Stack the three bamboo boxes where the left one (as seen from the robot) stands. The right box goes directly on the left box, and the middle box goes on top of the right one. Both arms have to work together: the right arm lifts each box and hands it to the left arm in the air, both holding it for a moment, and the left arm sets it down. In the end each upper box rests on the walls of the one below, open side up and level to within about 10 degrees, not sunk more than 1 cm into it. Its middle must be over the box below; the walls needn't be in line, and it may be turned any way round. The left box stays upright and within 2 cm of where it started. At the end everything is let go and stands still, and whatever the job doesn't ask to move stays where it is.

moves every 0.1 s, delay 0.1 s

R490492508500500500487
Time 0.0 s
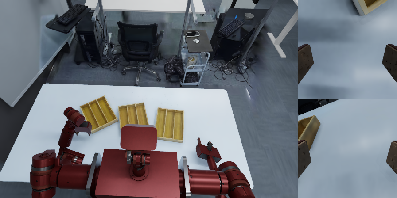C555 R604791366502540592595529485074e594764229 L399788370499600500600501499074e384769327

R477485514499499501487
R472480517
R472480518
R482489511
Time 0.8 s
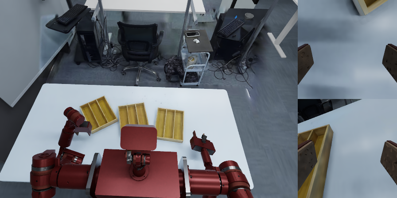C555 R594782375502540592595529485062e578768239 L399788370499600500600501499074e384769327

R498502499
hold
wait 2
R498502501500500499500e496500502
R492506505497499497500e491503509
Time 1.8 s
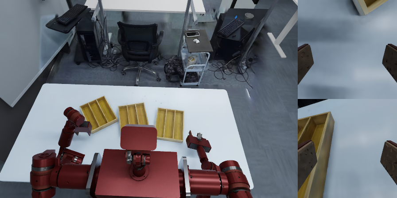C555 R586790379501552585597519487062e570771250 L399788370499600500600501499074e384769327

R478510517487497492500e470505544
R480506514486498493500e471501545
R483501510487499494500e472498542
R486496507488500495500e475495537
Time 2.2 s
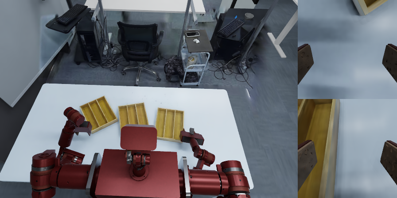C555 R578793385505568573599507487062e559772268 L399788370499600500600501499074e384769327

R488494504490501496500e479494531
R491493502493501497500e484494522
R495496501496500498500e491496513
R498498501e496498505
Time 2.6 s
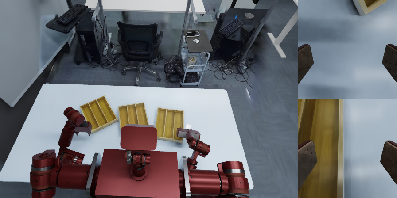C555 R575791386509576565599501486062e552770278 L399788370499600500600501499074e384769327

hold
hold
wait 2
R500504504
R499509508
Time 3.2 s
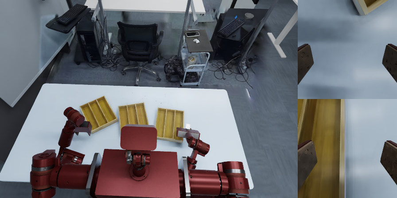C555 R574791386509576564599500486062e553770279 L399788370499600500600501499074e384769327

R499511509e522513507
R500510509e529516508
R501507507
R500507507500500500484
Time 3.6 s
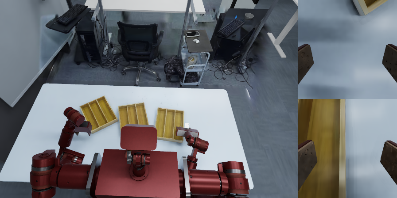C555 R574795390509576564599500486062e559774281 L399788370499600500600501499074e384769327

R499509508500500500484e522510508
R499511509500500500494e529513509
R501511510
R500507507
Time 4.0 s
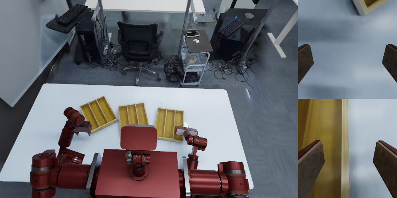C555 R574799393509576564599501486047e567777283 L399788370499600500600501499074e384769327

R500507506500500500483e518506507
R500509508500500500484e523507509
R501510510500499499495
R500510510
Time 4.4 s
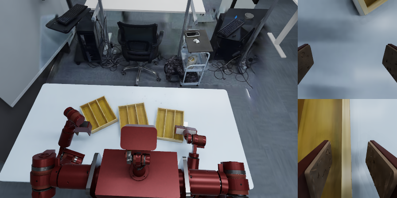C555 R574804397509576564599500486031e573779286 L399788370499600500600501499074e384769327

R500508506
R500503502500500500469e509502503
R500500501500500500469e508502503
R501500501500500500493
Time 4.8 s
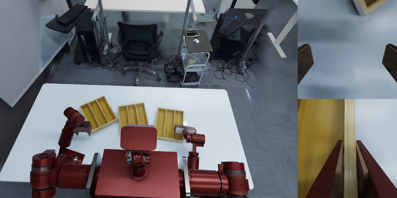C555 R574805399509576564599500487007e575780288 L399788370499600500600501499074e384769327

R500500500500500500494
R499500500500500500494
R500494500
R500488500
R500472500
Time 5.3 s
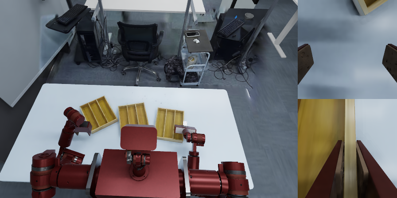C555 R574804398509577563599499487007e575780290 L399788370499600500600501499074e384769327

R499458501
R487458505e496495530
R476462508e494493533
R484478505
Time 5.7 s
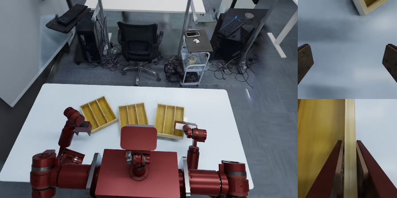C555 R569788400508577563599500487007e573778298 L399788370499600500600501499074e384769327

R495493502
hold
hold
hold
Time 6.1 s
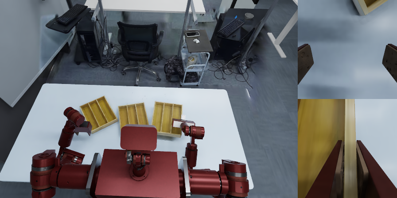C555 R567786400508577564599500487007e572777301 L399788370499600500600501499074e386769328

hold
L509501506500499500500e507499504
L534502521502495500500e524497514
L565500538505491500500e546493525
L590494548508489501500e563486532
L604484550512488503500e574478532
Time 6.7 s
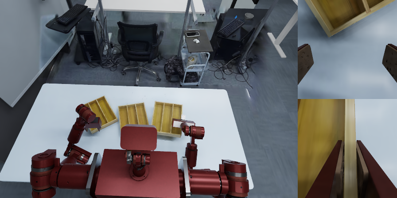C555 R567786400508577564599500487007e572777301 L424788384498600506599501512074e402765335

L607475546516489504500e576471526
L598468537518491504500e569469518
L579467525517494502500e555472510
L549477514512497501500e533482504
